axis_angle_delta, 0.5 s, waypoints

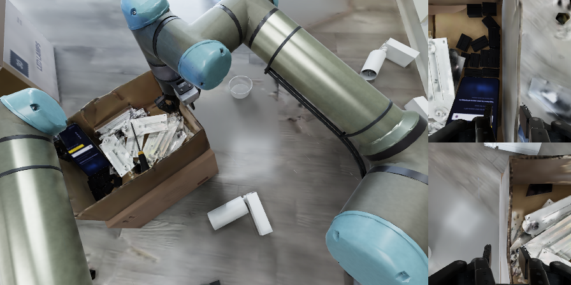R 568 155 344, 0 0 -100, -29 96 0, 38. L 525 535 346, 0 0 -100, -29 96 0, 38. Camera 215 137 862, 39 -5 -92, -31 -95 -8

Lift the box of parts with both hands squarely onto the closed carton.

right position: -2.2 -1.9 8.1; rotation: 0.61 -0.79 0.00 6.2; gripper: 3.8
left position: -2.7 -1.1 8.2; rotation: -0.05 0.23 0.97 0.1; gripper: 3.8
